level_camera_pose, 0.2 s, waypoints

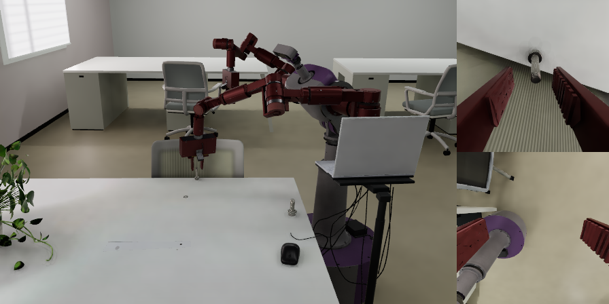R 11 533 2296, -1 100 -4, -30 3 95, 92. L -147 751 1858, -7 98 19, -93 0 -36, 37. Camera 816, 0 34 94, 100 0 0
R503633824499600496470503595092 L463688714493598519407500464037

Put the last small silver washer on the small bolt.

L460676703492598518409500460036
